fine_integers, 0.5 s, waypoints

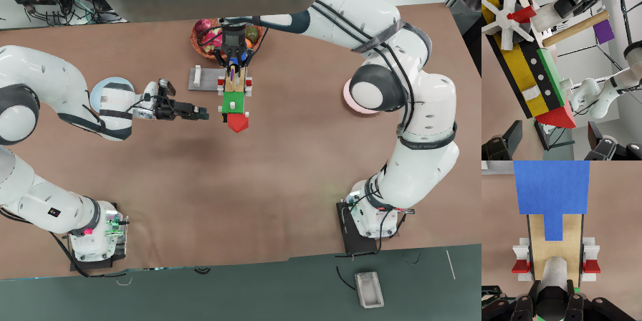R 422 -37 294, -38 4 -93, -12 -99 1, 31. L 294 70 247, -18 -98 -5, -25 -1 97, 74. Camera -203 -15 1121, 34 -2 -94, -8 -100 -1
42232,-3651,29427,-30610,1868,6013,3064,29391,6989,24653,15865,-3488,472,7448

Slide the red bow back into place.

42222,-3584,29490,-30607,1844,6006,4,27564,6061,22972,15682,-512,-1632,7427
